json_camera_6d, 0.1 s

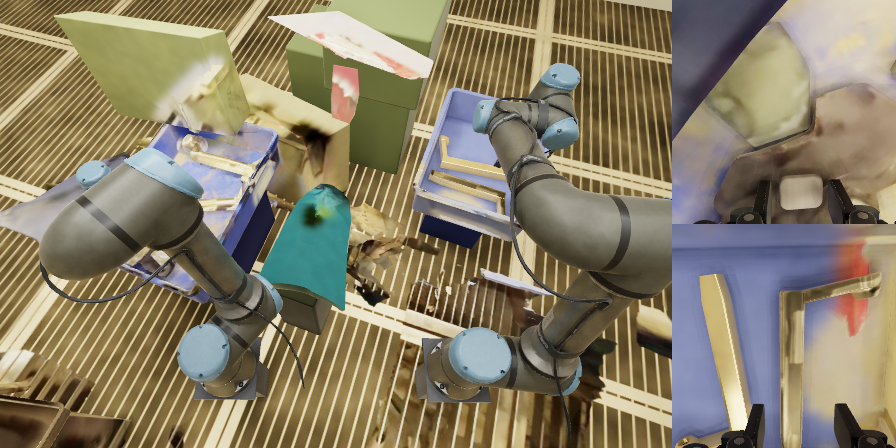R 496 -199 1134, -6 46 89, -39 80 -45, 50. L -595 32 1192, 2 49 87, 87 -44 23, 40. Camera 1082, -2 -49 -87
{"right": {"position": [0.496, -0.199, 1.134], "rotation": [0.918, 0.373, -0.132, -0.391, 0.805, -0.446], "gripper": 0.050}, "left": {"position": [-0.595, 0.032, 1.192], "rotation": [-0.495, -0.755, 0.431, 0.869, -0.439, 0.228], "gripper": 0.040}}

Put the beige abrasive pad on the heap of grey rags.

{"right": {"position": [0.496, -0.199, 1.134], "rotation": [0.918, 0.373, -0.134, -0.392, 0.805, -0.446], "gripper": 0.050}, "left": {"position": [-0.596, 0.028, 1.185], "rotation": [-0.495, -0.754, 0.432, 0.869, -0.440, 0.227], "gripper": 0.051}}
